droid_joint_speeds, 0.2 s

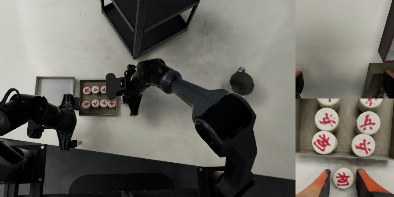R joints 38 119 -70 25 41 -76, 245 24 14, -8 29 -95, 98 18 -2, 35. L joints -33 73 -20 -30 36 -102, 127 156 30, 6 -31 -95, 99 13 2, 100. Camera -2 0 858, 28 -6 -96, 11 -99 9

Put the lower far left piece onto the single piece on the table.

[0.04, -0.11, -0.21, -0.13, 0.28, 0.24, 0.65, 0.00, -0.01, -0.01, 0.01, 0.02, -0.01, 0.00]
